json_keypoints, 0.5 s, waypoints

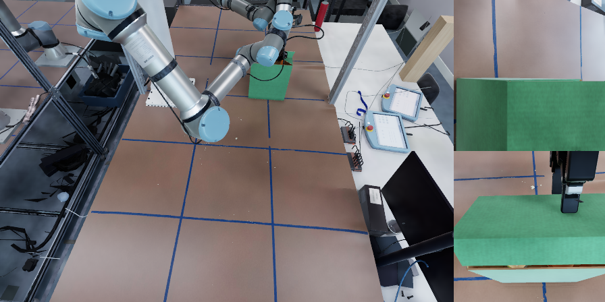R 573 -86 300, 1 46 -89, 100 -4 0, 0. L 621 68 267, -2 -59 -81, -3 -81 59, 80. Camera 421 -1128 995, -4 57 -82, 100 7 0
{"right": {"points": [571.5, -141.1, 406.3, 563.2, -86.0, 299.6, 583.2, -86.7, 299.5]}, "left": {"points": [623.4, 138.7, 364.1, 619.1, 27.8, 296.3, 622.5, 108.8, 237.6]}}

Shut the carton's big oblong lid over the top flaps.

{"right": {"points": [571.4, -141.1, 406.2, 563.0, -86.2, 299.4, 583.0, -86.9, 299.3]}, "left": {"points": [620.9, 123.4, 357.6, 616.8, 17.3, 282.4, 620.2, 102.4, 229.3]}}
